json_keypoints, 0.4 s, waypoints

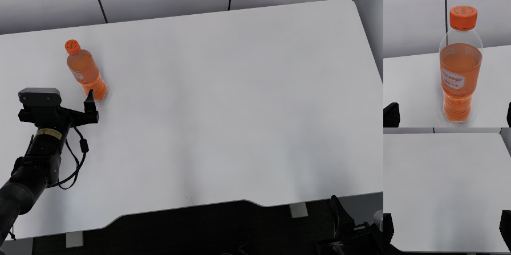R 101 -308 257, 87 4 -49, 4 -100 -1, 99. L 418 252 190, 89 -13 -44, -15 -99 -1, 99. Camera 24 22 953, 35 -4 -94, -13 -99 0
{"right": {"points": [-2.9, -312.0, 316.5, 99.3, -248.3, 258.0, 103.5, -367.4, 256.9]}, "left": {"points": [310.9, 267.5, 242.6, 409.0, 193.3, 189.5, 426.5, 311.2, 190.9]}}

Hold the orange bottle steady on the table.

{"left": {"points": [335.0, 257.8, 205.1, 433.6, 180.8, 157.0, 453.5, 298.4, 157.5]}}
